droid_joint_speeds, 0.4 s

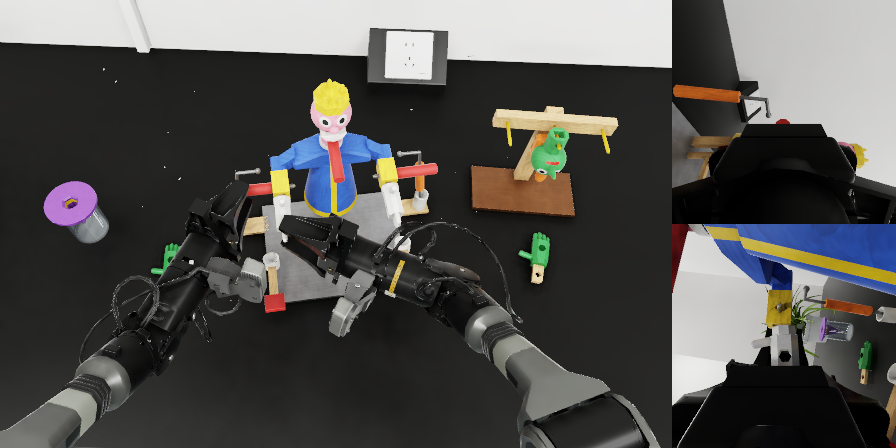R joints 19 134 -89 -59 -63 -53, 489 37 166, 39 91 12, 14 7 -99, 49. L joints -16 120 -66 14 -47 80, 538 104 177, 90 -44 0, 0 0 100, 30. Camera 135 -4 824, 49 -2 -87, -3 -100 1

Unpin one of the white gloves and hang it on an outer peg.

[0.02, 0.02, -0.05, 0.00, 0.02, 0.02, 0.42, -0.01, 0.03, -0.05, -0.01, 0.02, 0.00, 0.65]
